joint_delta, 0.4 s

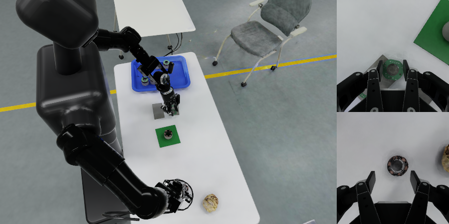R joints 54 -43 -29 75 -100 0 3, 290 -305 67, 28 25 -93, 67 -74 0, 67. L joints -57 7 21 -46 -75 19 13, 382 138 35, 19 -31 -93, -84 -54 1, 41. Camera 169 -536 1146, 14 52 -84, 97 -25 0

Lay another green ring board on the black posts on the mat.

R500500500500500500500501 L502456381234326643111490
